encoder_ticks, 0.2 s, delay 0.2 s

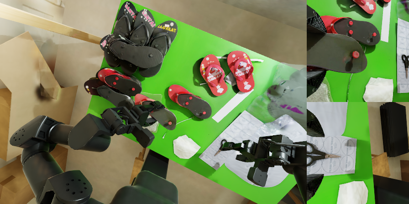R joints -57 -65 91 -92 -7 -55 89, 169 -286 89, -66 12 -74, 17 99 1, 72. L joints 6 64 -26 -157 -8 53 -58, 228 114 146, 6 -50 -86, -99 10 -13, 70. Camera 461 96 781, -29 9 -95, 36 -91 -20
1394,1311,3085,997,1964,1418,3062,72,2116,2777,1752,264,1953,2651,1392,70

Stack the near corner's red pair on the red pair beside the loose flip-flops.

1394,1311,3085,997,1964,1418,3062,73,1900,2635,1514,350,1830,2719,1326,47
